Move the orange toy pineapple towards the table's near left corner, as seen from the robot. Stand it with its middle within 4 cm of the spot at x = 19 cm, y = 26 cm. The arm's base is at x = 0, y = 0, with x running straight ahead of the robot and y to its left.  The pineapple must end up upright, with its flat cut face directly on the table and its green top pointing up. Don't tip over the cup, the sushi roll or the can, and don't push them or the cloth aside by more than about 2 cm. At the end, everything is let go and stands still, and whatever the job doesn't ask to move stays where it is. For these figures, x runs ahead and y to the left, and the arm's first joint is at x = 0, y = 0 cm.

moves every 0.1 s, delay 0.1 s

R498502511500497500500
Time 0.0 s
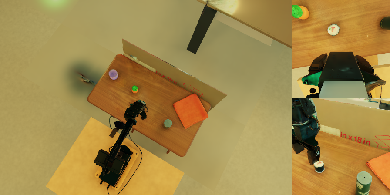C576 R490785302496600499426498567052

R498503524501494499500
R494508541501489498500
R493511554502485498500
R491515559501483498500
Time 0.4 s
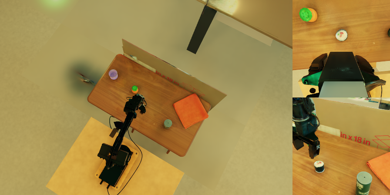C576 R488788311496600498419498559052

R491517559501482498500
R491520554501485498500
R492522548501488498500
R496521533501492499500
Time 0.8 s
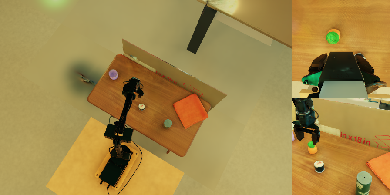C576 R485795332498600497409500542052

R498518521502496499500
R501509511
R501501507
R501497506
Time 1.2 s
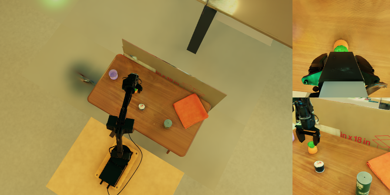C576 R483801338499600495407500537052

R502496506
R502496506
R502497505
R501498503
R501499502
